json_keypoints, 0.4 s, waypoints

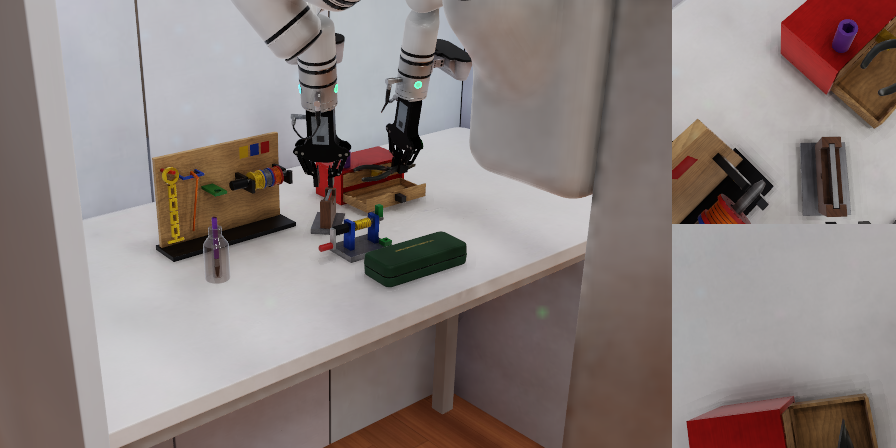R 463 -165 71, 20 -4 -98, -97 16 -20, 14. L 416 47 104, 18 -18 -97, -72 -70 0, 17. Camera -631 852 578, 72 -57 -39, -62 -78 0
{"right": {"points": [439.0, -160.9, 188.7, 479.0, -167.9, 74.5, 446.5, -162.6, 67.8]}, "left": {"points": [394.4, 68.7, 220.2, 402.7, 33.9, 104.2, 429.1, 59.6, 104.2]}}

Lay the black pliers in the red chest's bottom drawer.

{"right": {"points": [437.6, -159.0, 166.9, 470.9, -166.6, 51.4, 451.5, -163.6, 47.4]}, "left": {"points": [394.7, 68.7, 220.4, 403.0, 34.1, 104.3, 429.1, 59.5, 104.3]}}
